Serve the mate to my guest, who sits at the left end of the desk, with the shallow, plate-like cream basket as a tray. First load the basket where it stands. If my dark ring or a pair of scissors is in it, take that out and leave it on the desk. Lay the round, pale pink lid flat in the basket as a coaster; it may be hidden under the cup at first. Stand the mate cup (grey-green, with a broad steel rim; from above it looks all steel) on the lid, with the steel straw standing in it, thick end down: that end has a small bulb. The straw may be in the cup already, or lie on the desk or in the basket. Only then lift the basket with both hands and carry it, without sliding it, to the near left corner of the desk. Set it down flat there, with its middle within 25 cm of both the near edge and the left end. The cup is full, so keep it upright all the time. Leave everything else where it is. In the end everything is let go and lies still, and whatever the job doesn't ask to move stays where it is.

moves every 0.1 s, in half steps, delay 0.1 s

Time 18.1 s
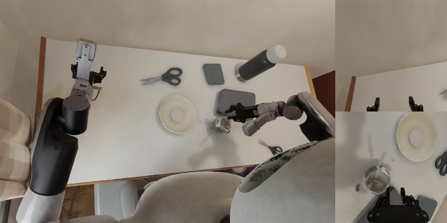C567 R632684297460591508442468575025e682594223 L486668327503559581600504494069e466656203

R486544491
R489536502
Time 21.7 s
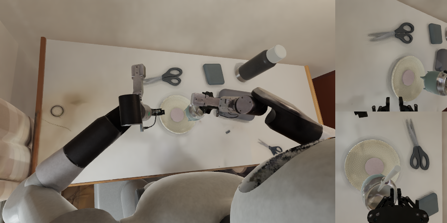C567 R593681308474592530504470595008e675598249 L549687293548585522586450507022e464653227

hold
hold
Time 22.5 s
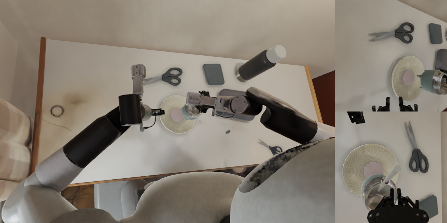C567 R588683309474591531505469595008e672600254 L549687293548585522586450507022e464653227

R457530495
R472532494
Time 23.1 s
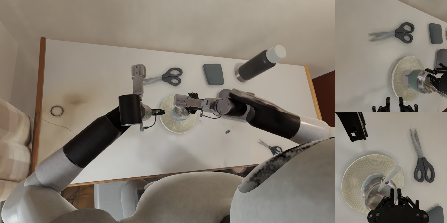C567 R581691309474592531504469595008e667605260 L549687293548585522586450507022e464653227

R499510497500498500518
R497506497500498500518
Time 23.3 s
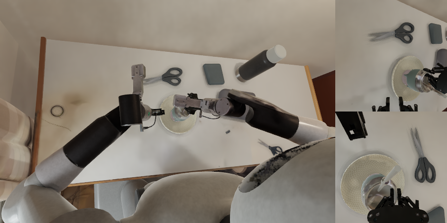C567 R581692309474591531504469595009e667606260 L549687293548585522586450507022e464653227

R499502497500500500515
R499502497
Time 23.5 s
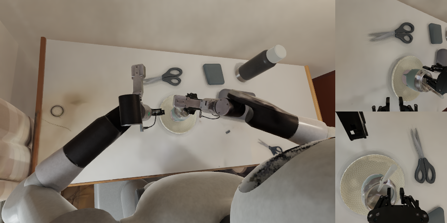C567 R581692309474591531504469595022e667606260 L549687293548585522586450507022e464653227

R500504496
R500504496
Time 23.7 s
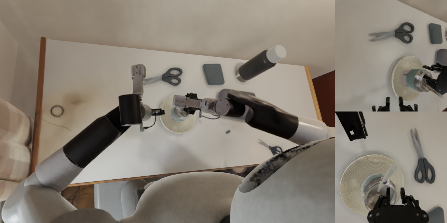C567 R581692309474591531504469595024e667606260 L549687293548585522586450507022e464653227

R500502496
hold
hold
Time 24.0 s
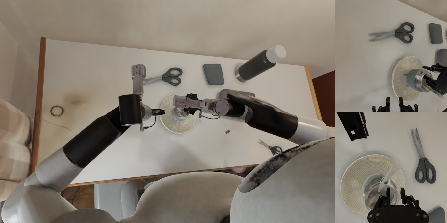C567 R581692309474591531504469595024e667606260 L549687293548585522586450507022e464653227

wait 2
R499472491497502501500
R500444483495506502500
R513438488489520507500
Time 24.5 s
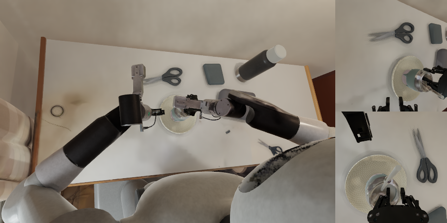C567 R580689307474592529505471596024e668605259 L549687293548585522586450507022e464653227

R526452488481532510500
R537480497477540511500
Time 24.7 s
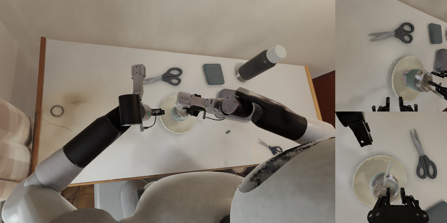C567 R582683305474593526514477596024e670604257 L549687293548585522586450507022e464653227

R544502501474544512500
R551512502472546513500
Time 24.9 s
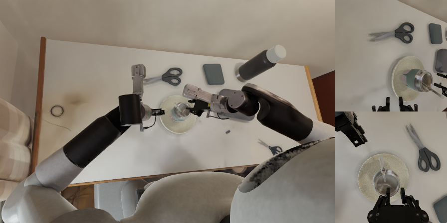C567 R585682304473594521529487595024e671604254 L549687293548585522586450507022e464653227

R555512501472548513500
R554510503472548511500
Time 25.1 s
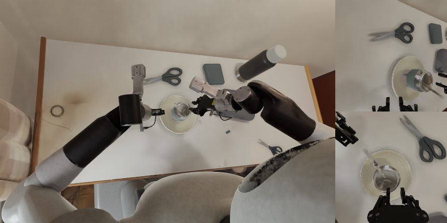C567 R591683303470594514548502587024e674604250 L549687293548585522586450507022e464653227

R554508503472546511500
R552508502472546513500e513484475
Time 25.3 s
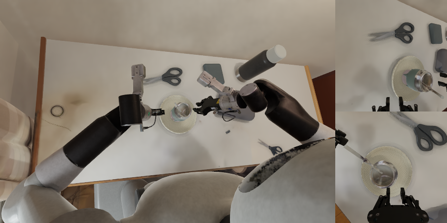C567 R595684303468594509562514578024e675603248 L549687293548585522586450507022e464653227

R554512503470548512500e513482477
R551514506472546511500
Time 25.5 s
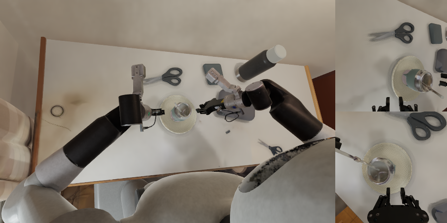C567 R598685302465594505570523568024e676603246 L549687293548585522586450507022e464653227

R547518507472546511500
R540530502472548511500
